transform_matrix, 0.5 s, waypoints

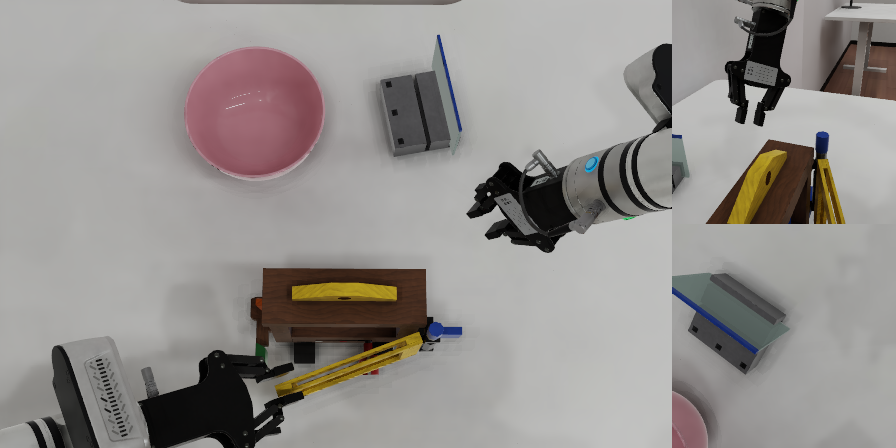R 399 -141 129, 7 44 -90, -65 -66 -37, 20. L 238 54 145, 31 -81 -50, -94 -35 0, 19. Camera 165 5 950, 27 0 -96, 0 -100 0
right matrix: 0.753 -0.655 0.070 0.399 -0.613 -0.658 0.437 -0.141 -0.240 -0.372 -0.897 0.129; gripper: 0.020
left matrix: 0.172 -0.936 0.306 0.238 -0.464 -0.351 -0.813 0.054 0.869 -0.002 -0.495 0.145; gripper: 0.019

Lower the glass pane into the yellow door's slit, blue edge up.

right matrix: 0.941 -0.197 0.276 0.455 -0.255 -0.947 0.194 -0.135 0.224 -0.253 -0.941 0.117; gripper: 0.019
left matrix: 0.173 -0.936 0.306 0.238 -0.464 -0.351 -0.813 0.054 0.869 -0.001 -0.495 0.145
